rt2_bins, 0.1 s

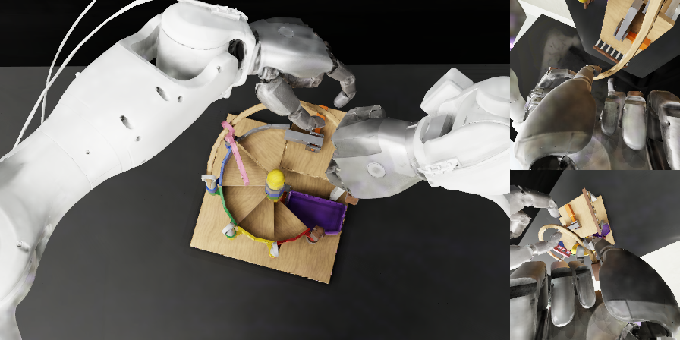R 432 -94 315, 43 5 -90, 11 -99 -1, 5, tips -43 -87 190, -41 -99 191, -26 -77 96, -8 -80 90, 10 -86 79. L 495 -62 293, -40 -43 -81, 75 -66 -2, 26, tips -47 78 193, -45 112 193, -25 79 99, -6 81 93, 14 87 84. Camera 260 33 1030, 20 0 -98, 2 -100 0

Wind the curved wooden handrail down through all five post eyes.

0 128 128 128 128 128 128 255 128 128 128 128 128 128 128 128 128 128 128 128 128 128 128 128 128 128 128 128 128 187 128 128 128 128 128 128 128 128 128 128 128 128 128 128 128
